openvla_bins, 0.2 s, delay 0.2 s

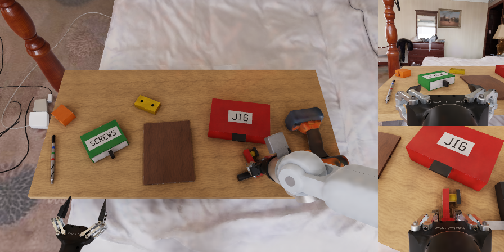R 201 120 896, -14 6 99, 94 -30 16, 30. L -279 199 777, 11 -80 59, 99 7 -10, 101. Camera 987, -1 -50 -87

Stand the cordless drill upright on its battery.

131 125 111 128 128 128 77 141 110 128 123 128 136 151
